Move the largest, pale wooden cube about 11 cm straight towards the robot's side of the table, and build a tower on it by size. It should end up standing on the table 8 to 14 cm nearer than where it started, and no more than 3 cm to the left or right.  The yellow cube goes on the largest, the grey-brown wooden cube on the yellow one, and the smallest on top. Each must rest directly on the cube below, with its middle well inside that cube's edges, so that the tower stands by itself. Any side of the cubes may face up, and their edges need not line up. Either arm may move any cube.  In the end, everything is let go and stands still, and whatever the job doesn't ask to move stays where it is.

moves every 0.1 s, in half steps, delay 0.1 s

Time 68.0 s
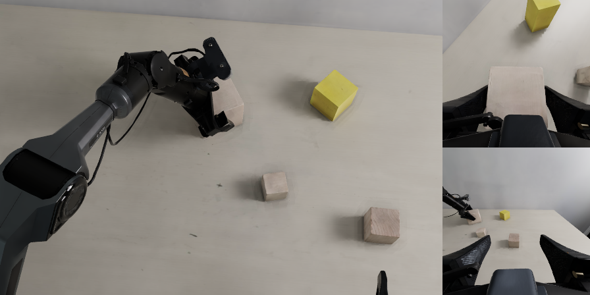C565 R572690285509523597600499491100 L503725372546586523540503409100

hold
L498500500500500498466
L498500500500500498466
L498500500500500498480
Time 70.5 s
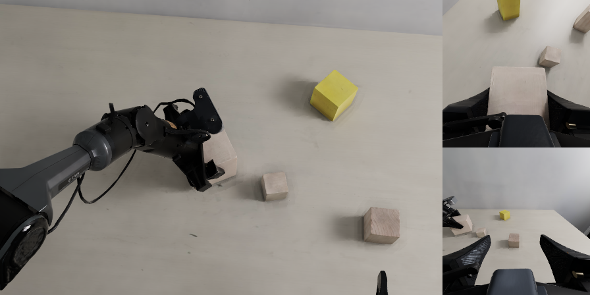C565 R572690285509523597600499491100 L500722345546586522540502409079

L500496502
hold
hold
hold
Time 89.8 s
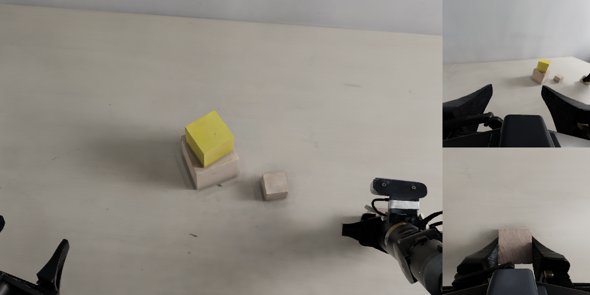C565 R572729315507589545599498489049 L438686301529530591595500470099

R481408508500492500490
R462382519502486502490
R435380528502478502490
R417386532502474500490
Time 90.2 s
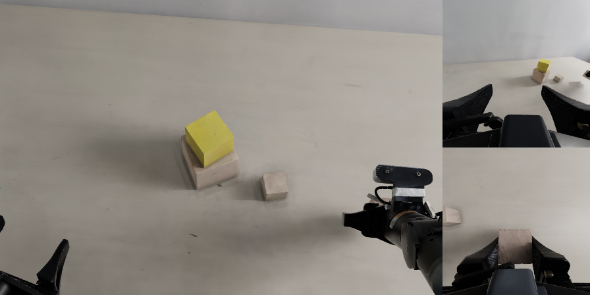C565 R569716317505589545600498492049 L438686301529530591595500470099

R401402534500472500490
R396410536500472500490
R390420539502470500490
R386430541500470500490
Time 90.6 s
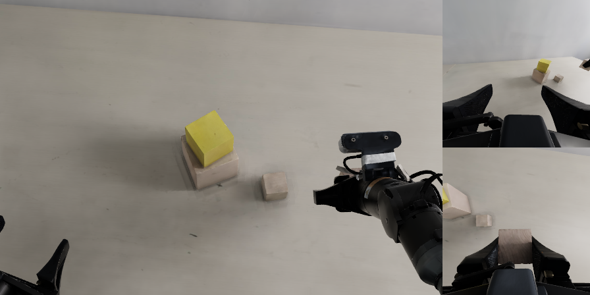C565 R554701324498589546600498509049 L438686301529530591595500470099

R382442542498470500490
R380446542498468500490
R378452542498468500490
R376456541500466500490
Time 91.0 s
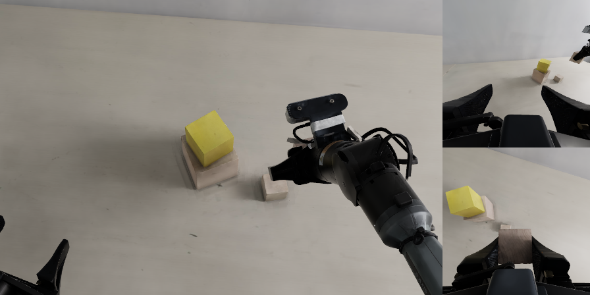C565 R535691332490589545597498526049 L438686301529530591595500470099

R376462541500468500490
R374466543500470500490
R374476543500472500490
R376484541500474500490
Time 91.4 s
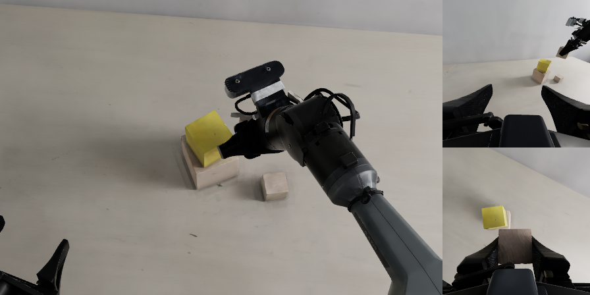C565 R517687339483589543591498541049 L438686301529530591595500470099

R399506530500480500490
R424522519500486500490
R457518507498492500490
R480504502
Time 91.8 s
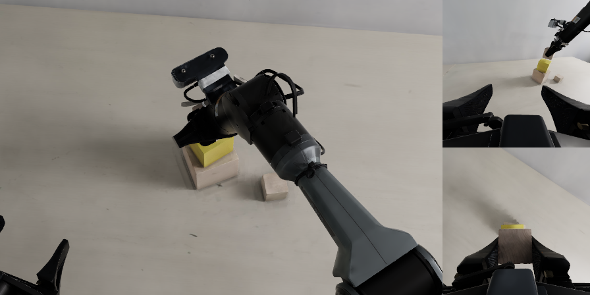C565 R498690346478589540586498552049 L438686301529530591595500470099

R492488501
R496482500
R496484498
R496486498
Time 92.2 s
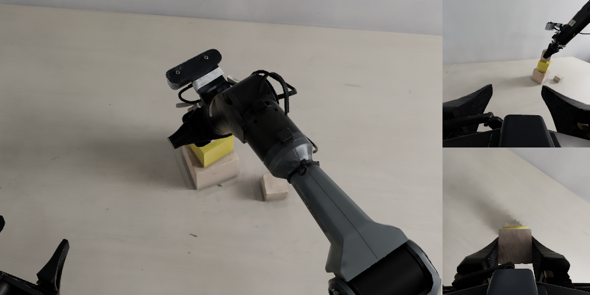C565 R497691346478589539585498552049 L438686301529530591595500470099

R498488498
R498490498
R498494498
R500494500
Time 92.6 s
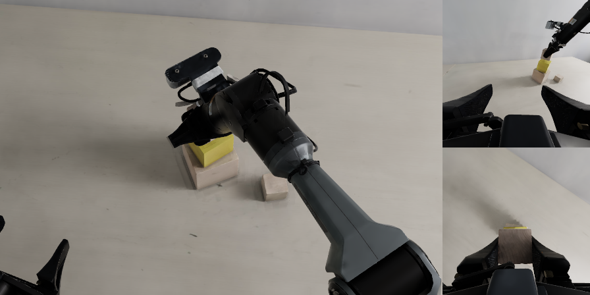C565 R497691346478589539585498553049 L438686301529530591595500470099

R500496500
R500496500
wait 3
R500506498
R500516496
R500520498
R498522500
R498518502
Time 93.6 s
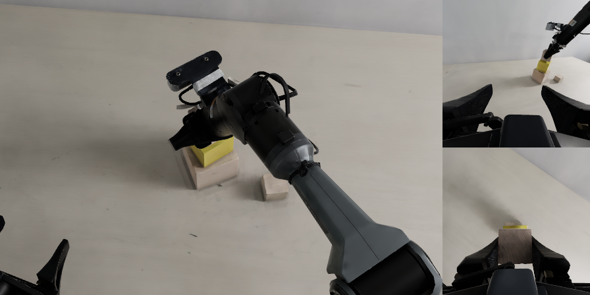C565 R497692345478590539585498553049 L438686301529530591595500470099

R498514502
R498510504
R498506504
R498504502
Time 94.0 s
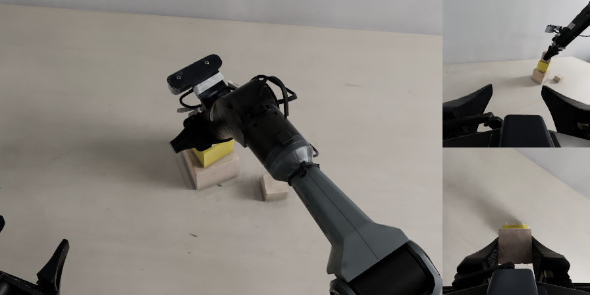C565 R497694345478590539585498553049 L438686301529530591595500470099

R498504502
R498504502
hold
hold
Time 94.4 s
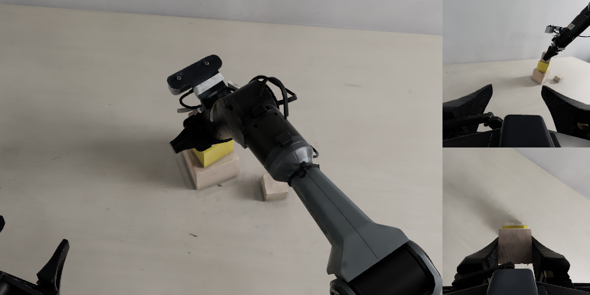C565 R497694346478589539585498553049 L438686301529530591595500470099

hold
hold
R500500500500500500533
R500500500500500500533
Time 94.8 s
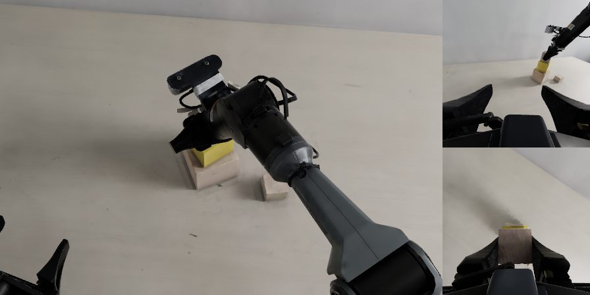C565 R497694346477589539585498553054 L438686301529530591595500470099

R500500500500500500523
R500502500500500500505
hold
hold
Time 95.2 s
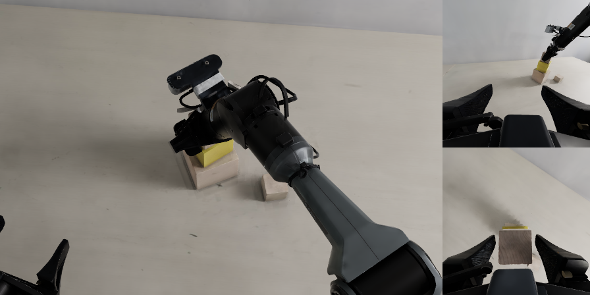C565 R497694346477589540585498553081 L438686301529530591595500470099

hold
R512484482
R522466467
R546454444500504500500
R566452428500508500500
R584498430502518502500
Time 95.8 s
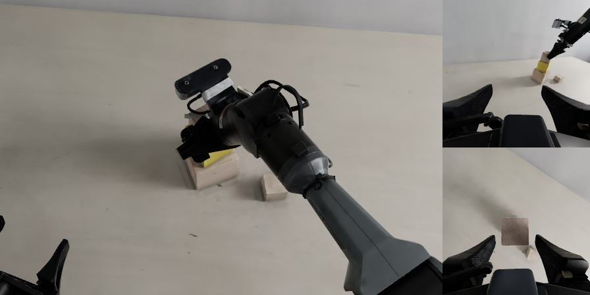C565 R501688339477589540585498552081 L438686301529530591595500470099

R594542443504530504500
R593584469508540503500
R587604486510544503500
R574610499510542503500
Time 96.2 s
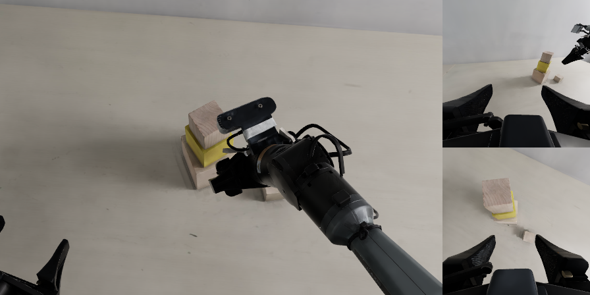C565 R515695328483588545593499538081 L438686301529530591595500470099

R565612508512540503500
R546598515510532503490
R532590516506524503490
R518560512502512500495
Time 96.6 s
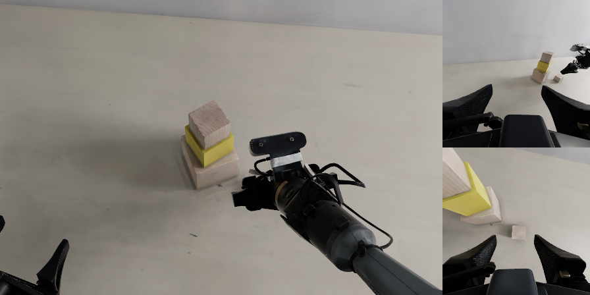C565 R525712329492584553599498517074 L438686301529530591595500470099

R511534509
R507516505
R506512503
R506514501
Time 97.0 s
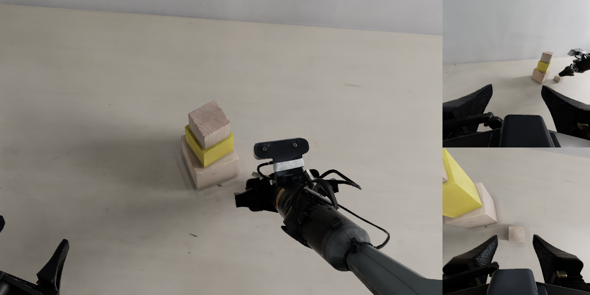C565 R526716330493583555599499514072 L438686301529530591595500470099

R506514501
R506510501
R504506502
hold
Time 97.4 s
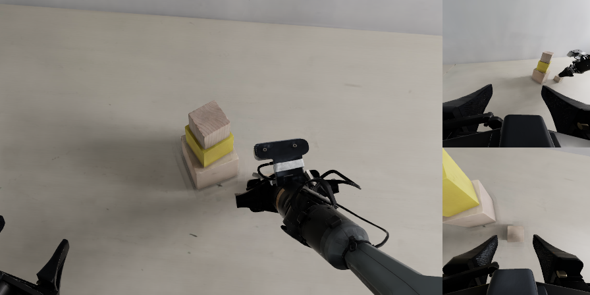C565 R527718330494584554599498514072 L438686301529530591595500470099

hold
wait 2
R499516506
R497532512502500502500
R496544517
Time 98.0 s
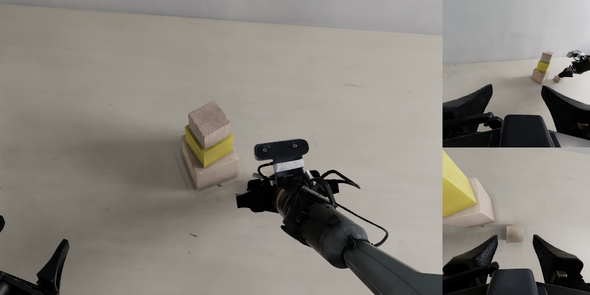C565 R527720330495584554599498514072 L438686301529530591595500470099

R496546517
R497542512
R499538508
R499528506
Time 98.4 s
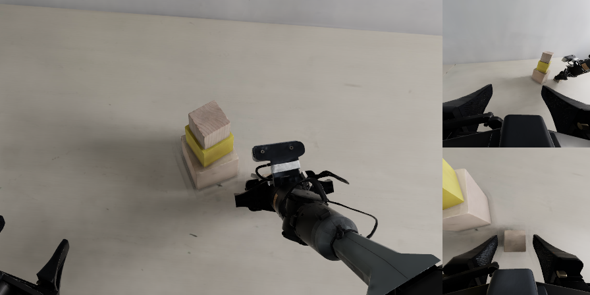C565 R526727333494583555599498514072 L438686301529530591595500470099

R498524504
R500514502
R500506500
hold
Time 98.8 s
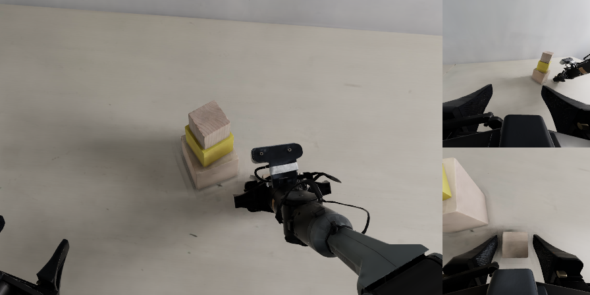C565 R526730334494583555599498514072 L438686301529530591595500470099

hold
hold
R502500498500500498460
R502500498500500498460
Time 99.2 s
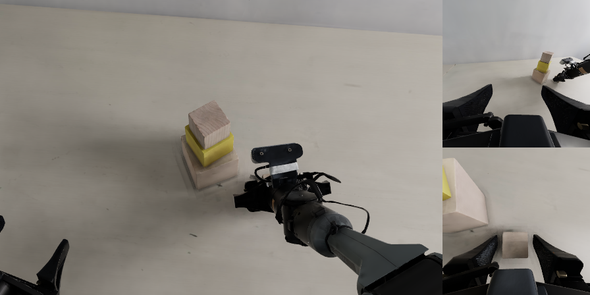C565 R526730334493583555599499514065 L438686301529530591595500470099

R502500498500500500467
R502500498500500500484
R502500498500500500484
R502500498500500500484
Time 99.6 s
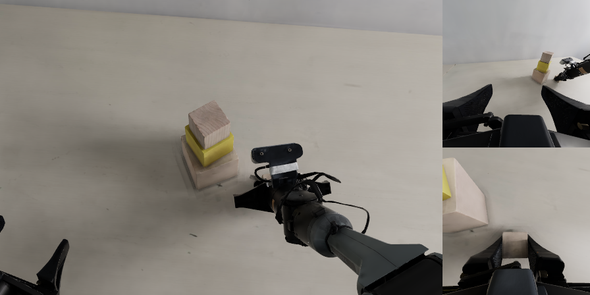C565 R526730334493583555599499514040 L438686301529530591595500470099

R502476498
R502450498
R500412500500494500490
R498382504502492500490
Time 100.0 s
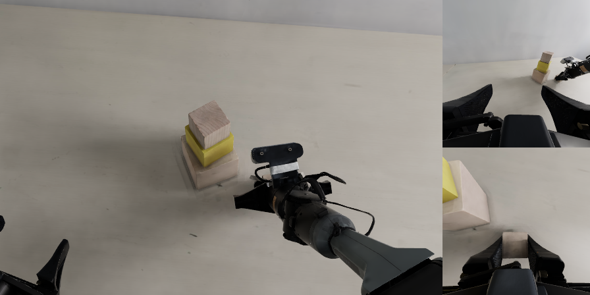C565 R526727333493584554599499515040 L438686301529530591595500470099

R495362507504486500490
R493358505502482500490
R487358506502480500490
R483358506502478502490
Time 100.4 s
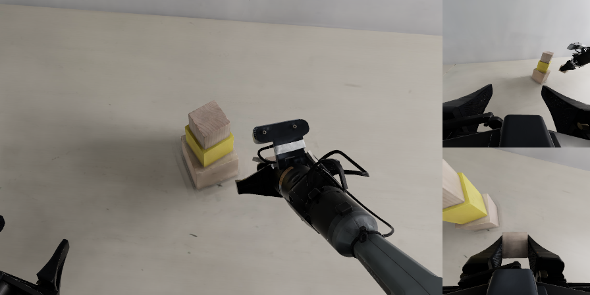C565 R526707334490584554598498521040 L438686301529530591595500470099

R475360509502476502490
R471360511502476502490
R455366515502474502490
R446372518502476502490
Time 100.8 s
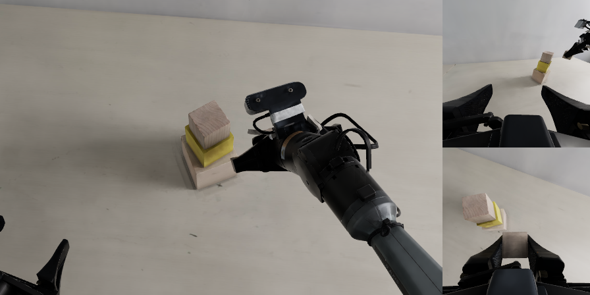C565 R522686336483584552594498533040 L438686301529530591595500470099

R423398527500476500490
R405428531498476498490
R393478533498478498490
R393518533498480500490
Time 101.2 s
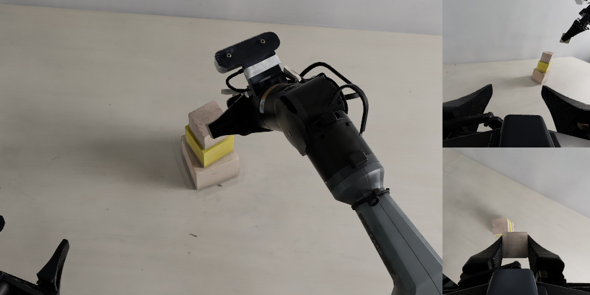C565 R510670343477583551590497544040 L438686301529530591595500470099

R420546523498484500490
R447556514500488500490
R471532507502492502490
R483506508505496505490
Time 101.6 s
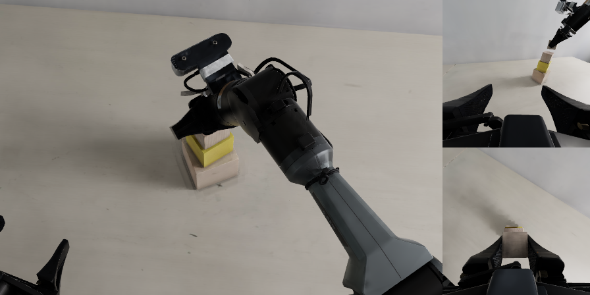C565 R498679345475585546586497551040 L438686301529530591595500470099

R489492505505498505490
R491488505505498505490
R491488505504498504490
R491488505504498504490
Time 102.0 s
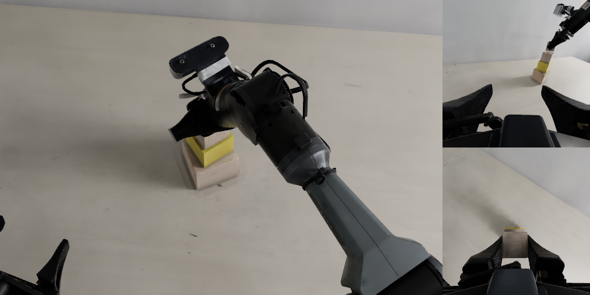C565 R498680346474585546585498552040 L438686301529530591595500470099

R492490503
R494490503
R494492503
R496494500
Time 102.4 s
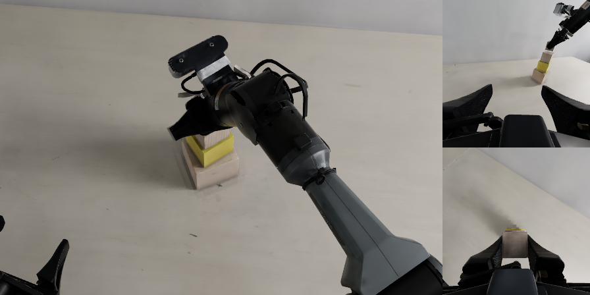C565 R497679346473584547585498552040 L438686301529530591595500470099

R498496500
hold
hold
R500508500
R502516498
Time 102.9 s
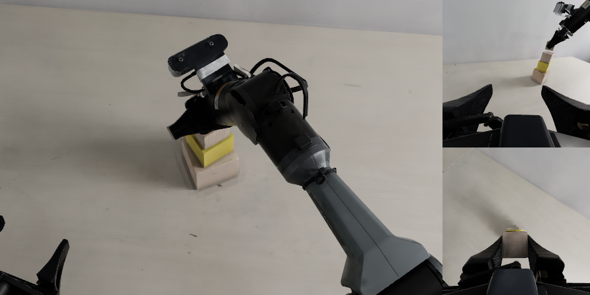C565 R497679346473584547585498553040 L438686301529530591595500470099

R502524498
R504526496
R504518496
R504512498
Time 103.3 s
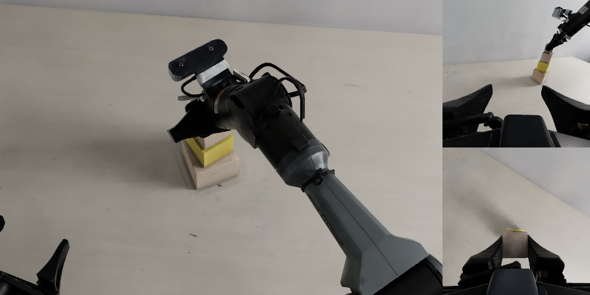C565 R497682346473584548585498553040 L438686301529530591595500470099

R504504496
R504504496
R503504494
R504504496
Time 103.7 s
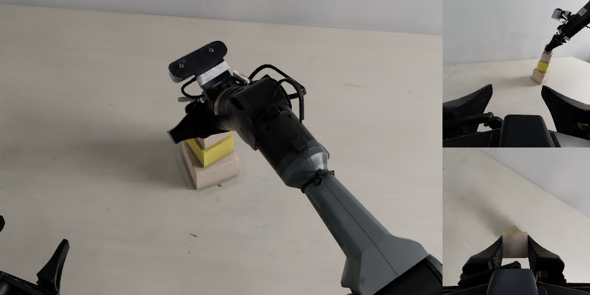C565 R497683347472583548585498553040 L438686301529530591595500470099

R505504495
R504504496
R504504496
R502504498
hold
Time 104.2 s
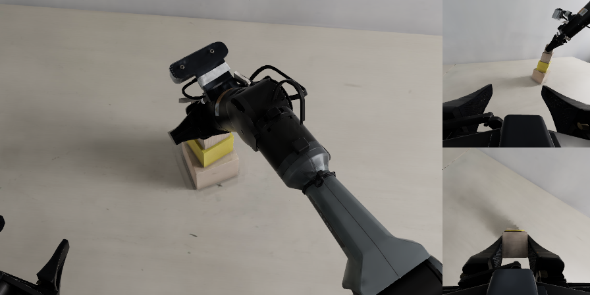C565 R497683346472583548585498553040 L438686301529530591595500470099

hold
hold
R502502498500500500532
R502502498500500500532
R500500500500500500523
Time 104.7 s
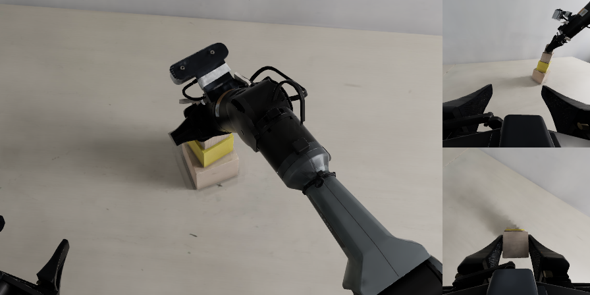C565 R497684346473584547585498553057 L438686301529530591595500470099

R498494502502500502505
R498492502
R498494502
R498494502
R510482485
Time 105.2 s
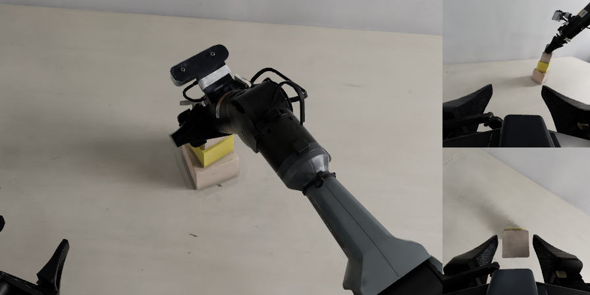C565 R497684346473584547585498553071 L438686301529530591595500470099

R522470465
R541462437502500502500
R555460415506500503500
R563470402513500509500
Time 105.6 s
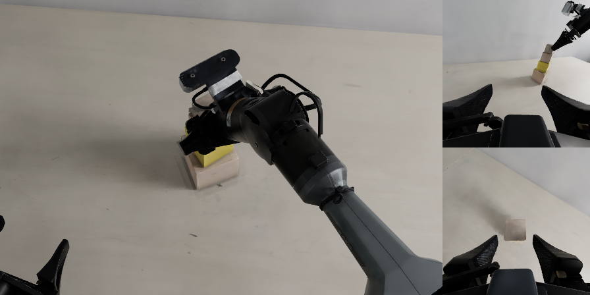C565 R501679341472583548585498552071 L438686301529530591595500470099

R565476402519500512500
R555486415518500512500
R546490430513500511500
R526496461509500505500
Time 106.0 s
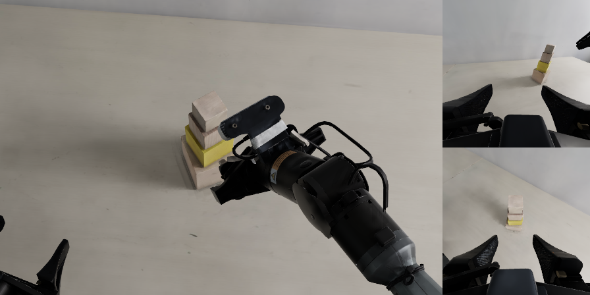C565 R512673322467576556585499552071 L438686301529530591595500470099

R510500483
R502504498
R500506500
R502506500
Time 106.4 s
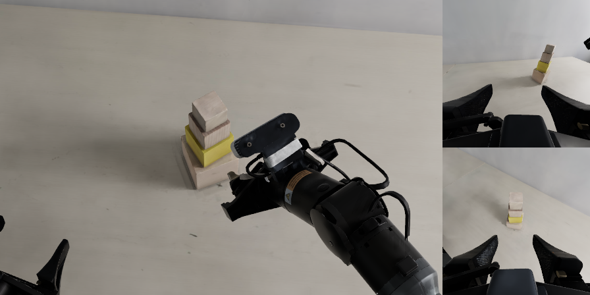C565 R514672319465574558585499553071 L438686301529530591595500470099

R502506502
R502506502
hold
hold
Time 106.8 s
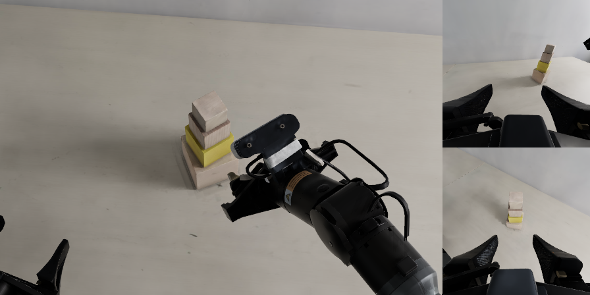C565 R515673319465574558585499553071 L438686301529530591595500470099

hold
hold
hold
hold
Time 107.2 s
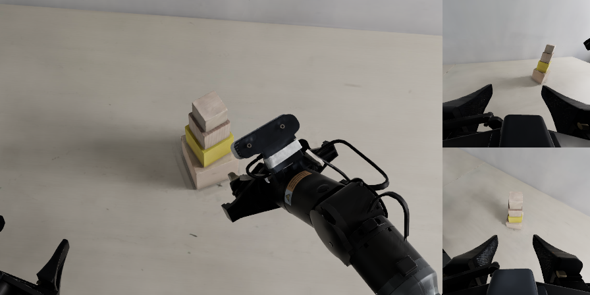C565 R515673319465574558585498553071 L438686301529530591595500470099

hold
hold
hold
hold
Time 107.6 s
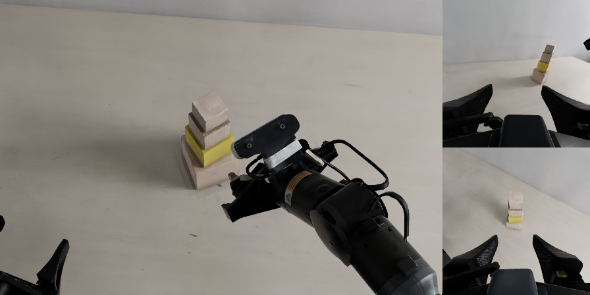C565 R515673319465574558585498553071 L438686301529530591595500470099

hold
hold
hold
hold
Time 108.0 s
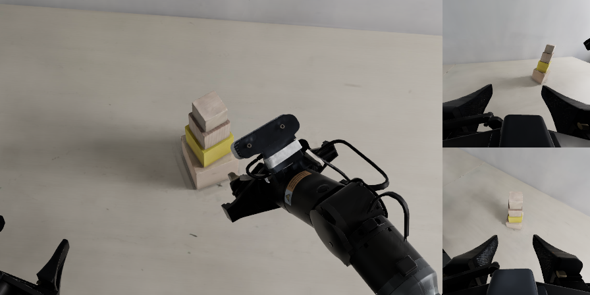C565 R515673319465574558585498553071 L438686301529530591595500470099

done
